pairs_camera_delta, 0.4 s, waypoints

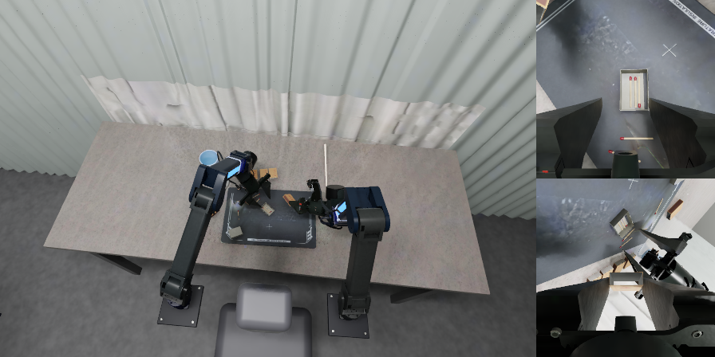R 100 95 1145, -75 -12 65, -65 -2 -76, 36. L -15 94 1217, 49 67 56, -68 69 -24, 50. Camera 1161, 0 -48 -88

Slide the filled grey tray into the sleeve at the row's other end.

R: position x=+8 y=+11 z=+8 rotation rx=+10.3 ry=+1.1 rz=-17.0 grip=-11 | L: position x=-4 y=+12 z=+10 rotation rx=-4.6 ry=-4.0 rz=+3.0 grip=+1
